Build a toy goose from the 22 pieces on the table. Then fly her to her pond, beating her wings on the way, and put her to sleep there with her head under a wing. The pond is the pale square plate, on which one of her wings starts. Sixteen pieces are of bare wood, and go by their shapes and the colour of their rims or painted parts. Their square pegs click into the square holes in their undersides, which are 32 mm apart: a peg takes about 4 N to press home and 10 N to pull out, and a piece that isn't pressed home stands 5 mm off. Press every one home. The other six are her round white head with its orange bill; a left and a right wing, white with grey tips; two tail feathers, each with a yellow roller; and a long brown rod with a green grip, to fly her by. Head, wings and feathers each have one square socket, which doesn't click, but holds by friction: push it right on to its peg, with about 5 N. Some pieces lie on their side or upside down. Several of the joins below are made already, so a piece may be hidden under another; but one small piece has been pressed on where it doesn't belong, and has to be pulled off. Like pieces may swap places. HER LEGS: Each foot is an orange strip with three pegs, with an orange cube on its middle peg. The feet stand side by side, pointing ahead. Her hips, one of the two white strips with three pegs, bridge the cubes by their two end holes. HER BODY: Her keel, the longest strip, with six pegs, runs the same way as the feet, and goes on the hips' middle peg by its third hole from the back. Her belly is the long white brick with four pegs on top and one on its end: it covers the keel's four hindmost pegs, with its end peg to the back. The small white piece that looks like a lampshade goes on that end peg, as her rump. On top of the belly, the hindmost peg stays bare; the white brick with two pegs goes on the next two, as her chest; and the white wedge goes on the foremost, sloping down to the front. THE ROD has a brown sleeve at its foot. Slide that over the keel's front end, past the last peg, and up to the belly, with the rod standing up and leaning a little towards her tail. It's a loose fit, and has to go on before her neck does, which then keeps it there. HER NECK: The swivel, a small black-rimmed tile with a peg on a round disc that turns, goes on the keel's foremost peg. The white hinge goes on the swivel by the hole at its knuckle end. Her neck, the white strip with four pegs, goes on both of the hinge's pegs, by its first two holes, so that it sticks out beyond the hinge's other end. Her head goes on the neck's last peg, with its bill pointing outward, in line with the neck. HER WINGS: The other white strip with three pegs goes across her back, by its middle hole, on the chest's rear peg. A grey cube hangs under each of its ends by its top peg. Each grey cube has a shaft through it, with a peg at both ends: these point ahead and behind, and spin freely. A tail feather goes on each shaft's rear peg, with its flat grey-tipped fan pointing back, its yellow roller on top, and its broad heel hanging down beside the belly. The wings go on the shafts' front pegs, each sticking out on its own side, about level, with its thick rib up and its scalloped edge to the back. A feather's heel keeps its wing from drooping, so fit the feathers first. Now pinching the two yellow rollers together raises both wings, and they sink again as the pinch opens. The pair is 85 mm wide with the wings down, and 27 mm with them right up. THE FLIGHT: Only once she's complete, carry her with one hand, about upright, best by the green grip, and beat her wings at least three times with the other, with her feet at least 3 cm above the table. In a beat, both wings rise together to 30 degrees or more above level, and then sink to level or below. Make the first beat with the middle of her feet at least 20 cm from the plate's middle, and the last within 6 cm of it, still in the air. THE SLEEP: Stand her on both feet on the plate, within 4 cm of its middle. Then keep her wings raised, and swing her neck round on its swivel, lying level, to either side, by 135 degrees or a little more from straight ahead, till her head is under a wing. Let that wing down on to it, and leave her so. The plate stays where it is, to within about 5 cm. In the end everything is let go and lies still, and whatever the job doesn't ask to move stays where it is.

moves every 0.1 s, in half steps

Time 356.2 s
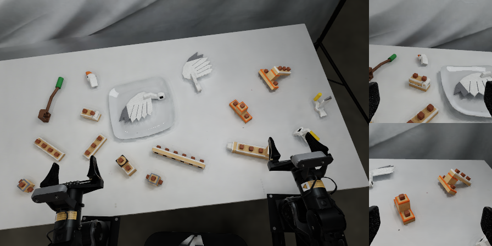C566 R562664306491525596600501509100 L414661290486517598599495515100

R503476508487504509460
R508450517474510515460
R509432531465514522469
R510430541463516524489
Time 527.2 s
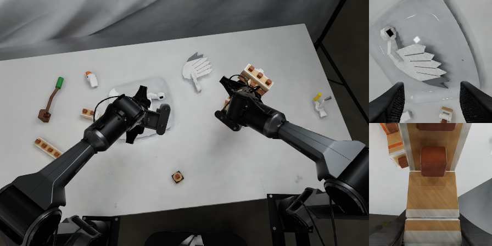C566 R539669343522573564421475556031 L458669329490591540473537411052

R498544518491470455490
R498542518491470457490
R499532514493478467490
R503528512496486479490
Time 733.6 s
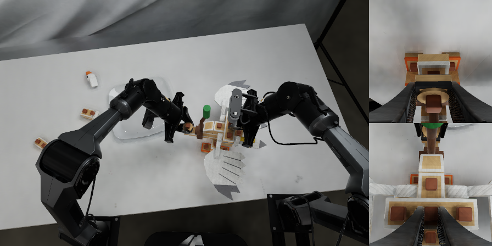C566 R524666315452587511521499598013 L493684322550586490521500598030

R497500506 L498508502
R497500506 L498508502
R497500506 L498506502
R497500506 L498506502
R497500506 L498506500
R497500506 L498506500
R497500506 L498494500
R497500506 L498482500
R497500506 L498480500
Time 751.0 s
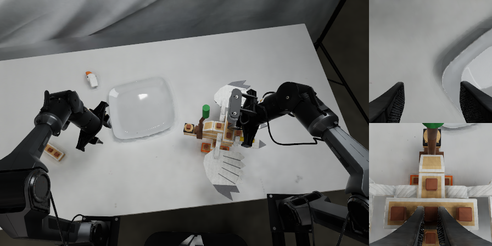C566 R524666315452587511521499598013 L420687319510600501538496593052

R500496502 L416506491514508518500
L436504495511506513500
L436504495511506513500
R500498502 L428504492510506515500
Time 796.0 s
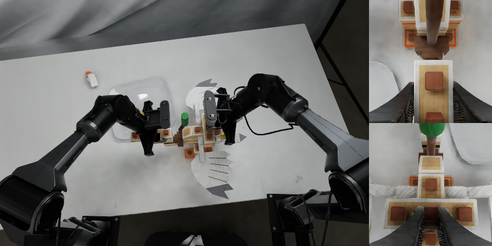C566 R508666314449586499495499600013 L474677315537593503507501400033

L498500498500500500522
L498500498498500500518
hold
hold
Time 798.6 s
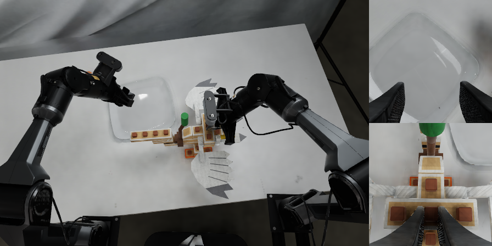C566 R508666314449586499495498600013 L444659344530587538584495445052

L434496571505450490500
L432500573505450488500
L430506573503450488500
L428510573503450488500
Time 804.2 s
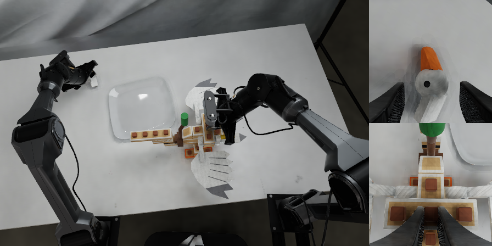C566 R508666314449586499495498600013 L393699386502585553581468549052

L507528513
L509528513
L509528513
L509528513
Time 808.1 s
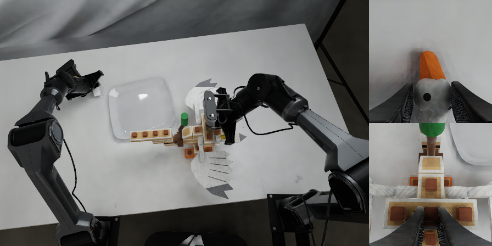C566 R508666314449586499495499600013 L398704377506587549584469544035

L506482448506506499490
L506484442506506501490
L504484448506506501490
L506484446508506501490
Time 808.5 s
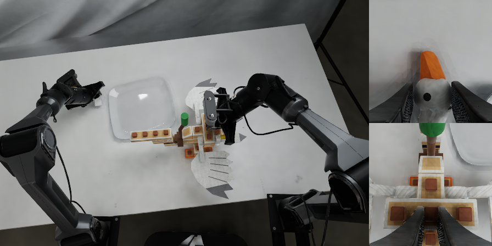C566 R508666314449586499495499600013 L401704366510587548586468540035

L507484438506506501490
L506484446506506501490
L506484444506506501490
L506484440506506501490
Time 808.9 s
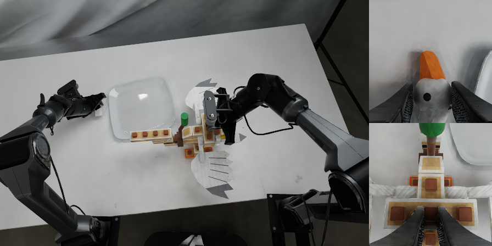C566 R508666314449586499495499600013 L404704354513587547588468535035

L504484448506504501490
L504484446506506501490
L506484440508506501490
L504484448508504501490
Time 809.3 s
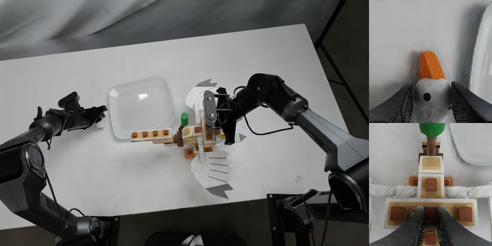C566 R508666314449586499495499600013 L407704342517587546589466530035

L504484446508506501490
L504484442506506501490
L504484448506506503490
L506484446506506503490
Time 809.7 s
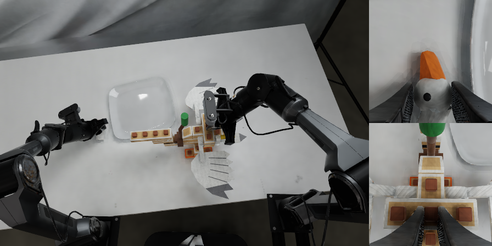C566 R508666314449586499495499600013 L410704331520587545591467526035

L508484441506506501490
L508484449506506501490
L510484447506506499490
L512484441506508499490
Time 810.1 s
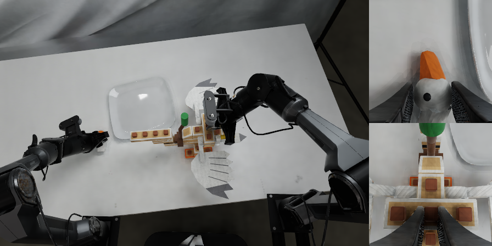C566 R508666314449586499495499600013 L412704319522588543592466521035

L509484451506506499490
L510484447508508501490
L510484443508508501490
L509484451506506501490
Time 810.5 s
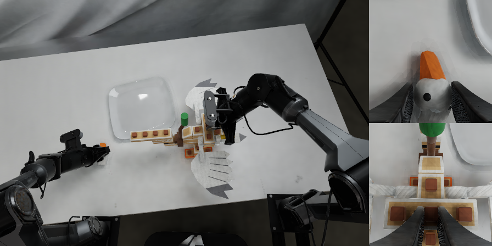C566 R508666314449586499495499600013 L415704308525587542593466516035

L512486449506506499490
L510486449506508501490
L510488449506510501490
L503488468506508503490
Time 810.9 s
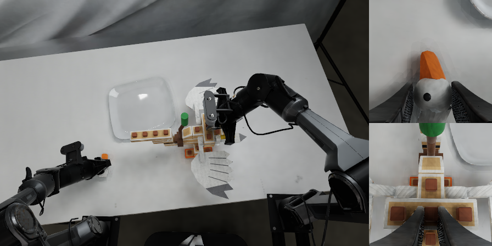C566 R508666314449586499495499600013 L418703298528587540593464512035

L503488476506506503490
L500490480506504503490
L502490480506504501490
L502490484506504501490
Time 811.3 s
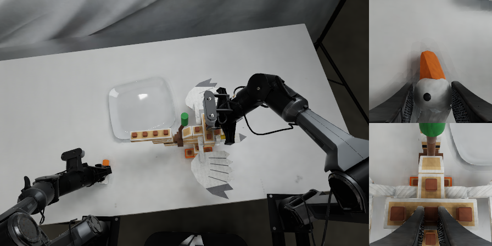C566 R508666314449586499495499600013 L420703293530587540593464510035

L499490490506502503490
L496490496
L494494501
L493496507
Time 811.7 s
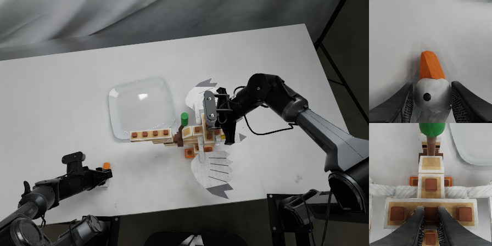C566 R508666314449586499495499600013 L420703290530587540593464508035

L493498509
L491500511
L489504511
L489508511
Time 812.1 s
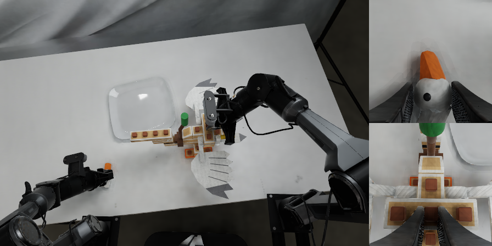C566 R508666314449586499495499600013 L421704290531586540593464506035

L487506513502494502490
L485502512502494502490
L483502508502494504490
L483502508502496504490
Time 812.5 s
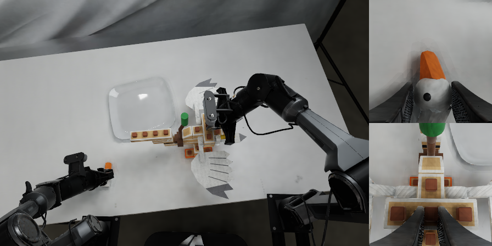C566 R508666314449586499495499600013 L421704291531586541593463506035

L483502508502496504490
L483502508500494504490
L483500508500494504490
L483500508500494504490
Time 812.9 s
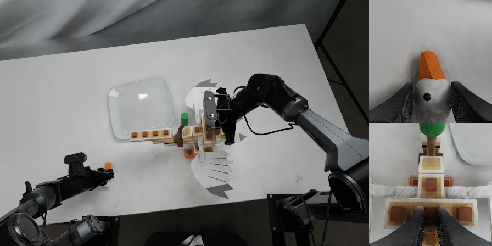C566 R508666314449586499495499600013 L421704291532586541593463506035

R500500500500500500517 L483502508502494504515
R500500500500500500517 L485500508502496504515
R500500500500500500513 L485500508502496504513
R502504496 L491496509
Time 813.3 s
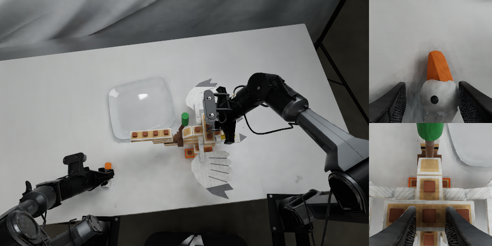C566 R508666315448586499495498600028 L420705291530587540593464508049

R502504496 L495496508
R502504496 L495496508
R502504496 L497496506
R520476498500502500500 L499472492502504498500
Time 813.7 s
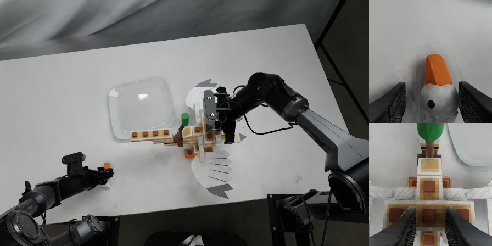C566 R508665315448586499495497600028 L419704291529586542593464509049

R540450502 L501450476502508496500
R539446496497514492521 L502438464500516500500
R531452491494526485521 L504442458496526504500
R519474488490538479512 L510460465495536510500
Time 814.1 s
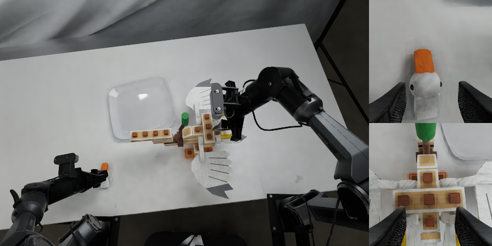C566 R512657314451587503503498600048 L418695288531586540594466501049

R509488487486542478500 L515478471497544514500
R503496492488544479500 L520490480498548516500
R498496496490546481500 L522492484498550516500
R498494498494548481500 L520492486500550516500
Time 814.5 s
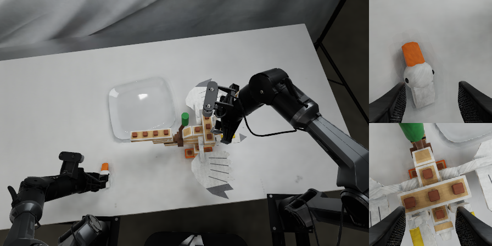C566 R511657313462592507527503596049 L420693286533589532594473479049

R498492498496550483500 L517494488500548516500
R498492498500550486500 L515494488502548518500
R498492500499550488500 L515494488502550518500
R498492500503550490500 L513492487502550518500
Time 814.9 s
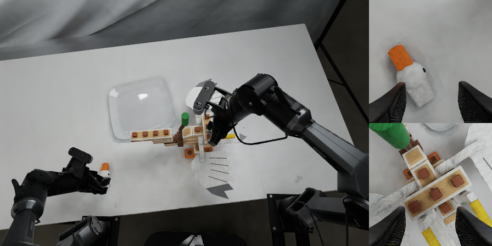C566 R509656312473595514551502586049 L422693285532592524588481456049

R500492502505552492500 L513492487502550518500
R500494500505552492500 L511492489502548518500
R500496502507552495500 L509492489502548518500
R500496502508552497500 L509490491502548518500
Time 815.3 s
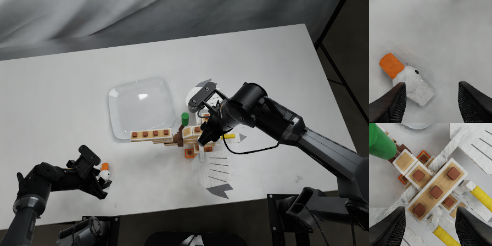C566 R508656311481596522572498569049 L424691285528594518575490435049

R500496502510552497500 L509490491502550518500
R502498500512552499500 L507492489502550518500
R504500498512552499500 L507492489502550518500
R506502499514550501500 L505494488502548518500
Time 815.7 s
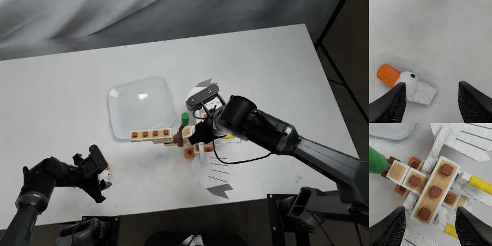C566 R507656311488594531588496547049 L426690285524596512556497417049

R506502499516550502500 L505494488500548518500
R504500500517548506500 L505496488500548518500
R502496500519548508500 L503496488500548518500
R500498502519546510500 L503496486500548518500
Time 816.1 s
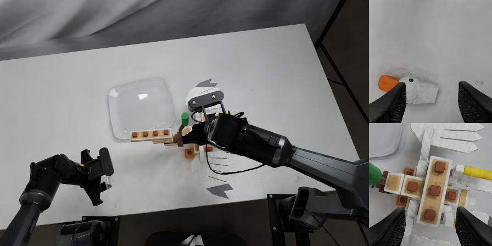C566 R506656310493591541597497522049 L428690284517598508534502406049

R498498502521544512500 L501498486498548518500
R502500504515530506500 L501498490499534512500
R505502507510518501500 L499498492497520508500
R507502507504506496500 L497500494498510504500
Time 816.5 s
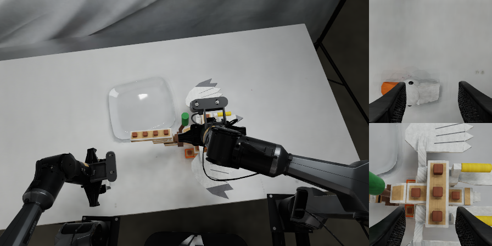C566 R504655310495587548600502507049 L429689284513599506518504402049

R507504507503504494500 L497500494498506504500
R507504507503502494500 L497500492
R507504507503502494500 L497502492
R505504507 L499500494
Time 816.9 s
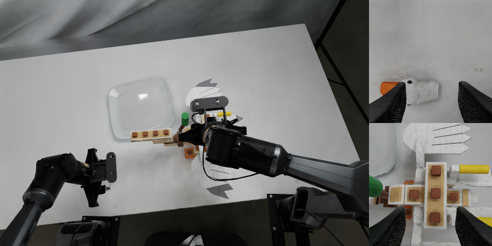C566 R505655310496587549600501507049 L428689283512599505516503401049

R504506504
R502504502
hold
hold
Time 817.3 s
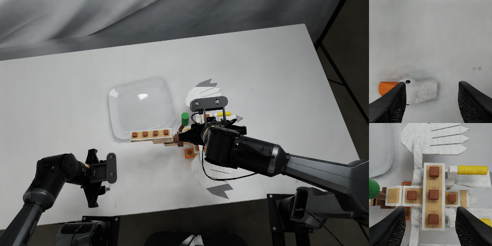C566 R505655311497587549600500507049 L428689283512599504515503401049

L500500498500512504500
L502500496499528510500
L502500496499540514500
L503502494498546516500
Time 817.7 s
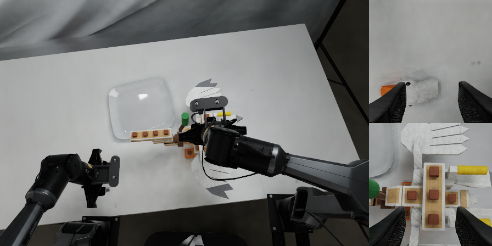C566 R505655311497587549600500507049 L429689282507600503500503400049

L501504494496546516500
L501506494496546516500
L499504494496546518500
L499506494496546518500
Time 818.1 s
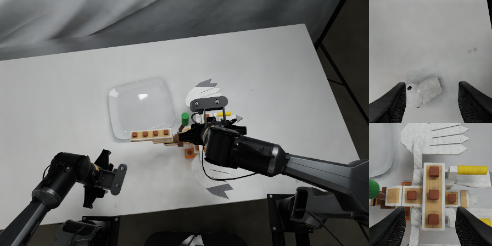C566 R505655311497587549600500507049 L430689281499600501475501403049

L499506494494546517500
L497506494494546517500
L496506496494546517500
L496506496492546519500
